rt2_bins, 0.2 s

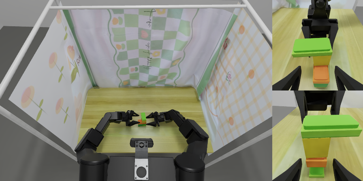R 419 -44 61, -11 96 -25, 99 11 0, 51. L 415 24 103, 11 -91 -41, -99 -12 -1, 55. Camera -99 4 1249, 56 3 -83, 2 -100 -2

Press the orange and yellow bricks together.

0 128 128 128 128 128 128 121 129 129 128 128 128 128 116
